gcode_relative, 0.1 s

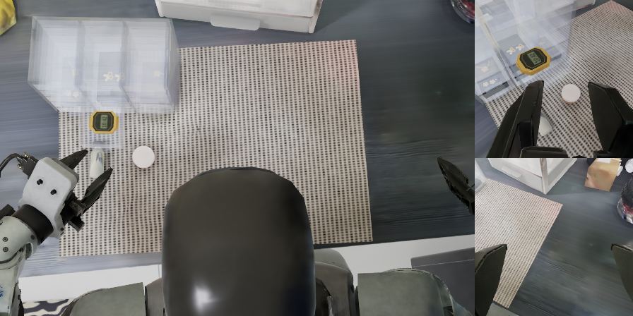R 174 -273 242, 74 35 -58, 40 -91 -4, 82. L 198 191 130, 67 -57 -47, -65 -76 -1, 36. Camera 30 13 1043, 18 -1 -98, -6 -100 0

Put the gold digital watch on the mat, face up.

T2 G91 G1 X0.9 Y0.4 Z2.0 A1.0 B0.4 C-4.1 S36.5
